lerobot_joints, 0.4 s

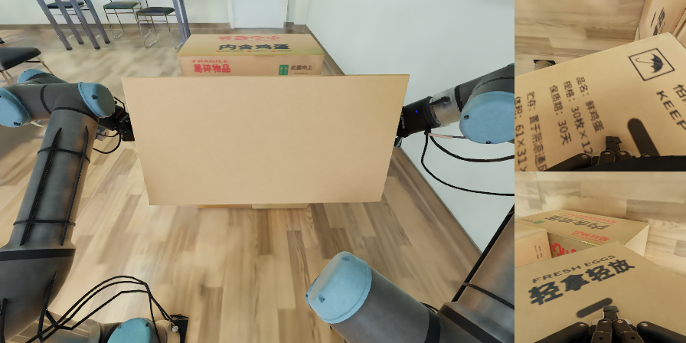R joints 45 -105 73 -59 -47 -142, 454 -354 596, 48 47 -74, -84 1 -54, 0. L joints 93 -86 64 -56 -148 98, 465 284 586, -6 -86 -51, 100 -2 -9, 0. Camera -46 -5 973, 68 -2 -73, -3 -100 0
{"right_j1.pos": 45.4, "right_j2.pos": -104.8, "right_j3.pos": 73.4, "right_j4.pos": -59.5, "right_j5.pos": -47.4, "right_j6.pos": -141.8, "right_grip.pos": 0, "left_j1.pos": 93.1, "left_j2.pos": -86.0, "left_j3.pos": 63.7, "left_j4.pos": -55.7, "left_j5.pos": -148.1, "left_j6.pos": 98.1, "left_grip.pos": 0}

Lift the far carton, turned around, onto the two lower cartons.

{"right_j1.pos": 45.5, "right_j2.pos": -107.3, "right_j3.pos": 79.5, "right_j4.pos": -70.9, "right_j5.pos": -40.3, "right_j6.pos": -141.3, "right_grip.pos": 0, "left_j1.pos": 93.1, "left_j2.pos": -85.8, "left_j3.pos": 64.6, "left_j4.pos": -66.6, "left_j5.pos": -149.0, "left_j6.pos": 98.2, "left_grip.pos": 0}
